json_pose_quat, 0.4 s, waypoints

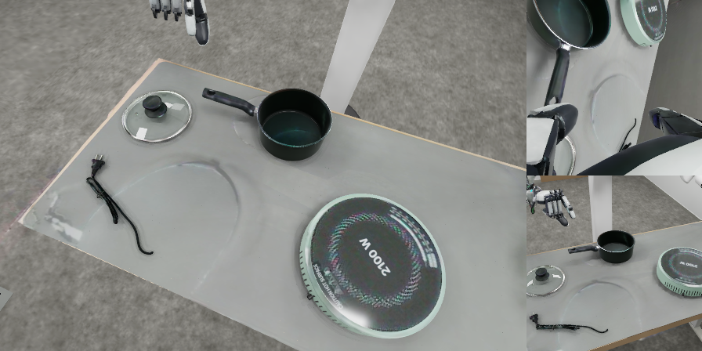R 333 -141 257, 65 33 -68, 72 3 69, 76, tips 2 18 159, 0 119 166, -13 67 90, -30 69 81, -48 69 74. Camera 802 -5 559, -46 1 -89, -2 100 2
{"arm": {"position": [0.333, -0.141, 0.257], "rotation": [0.151, 0.594, 0.700, 0.367], "gripper": 0.076, "thumb": [0.002, 0.018, 0.159], "index": [0.000, 0.119, 0.166], "middle": [-0.013, 0.067, 0.090], "ring": [-0.030, 0.069, 0.081], "little": [-0.048, 0.069, 0.074]}}

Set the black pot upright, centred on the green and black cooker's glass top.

{"arm": {"position": [0.310, -0.017, 0.173], "rotation": [0.104, 0.469, 0.850, 0.218], "gripper": 0.064, "thumb": [0.001, 0.022, 0.159], "index": [-0.001, 0.115, 0.166]}}
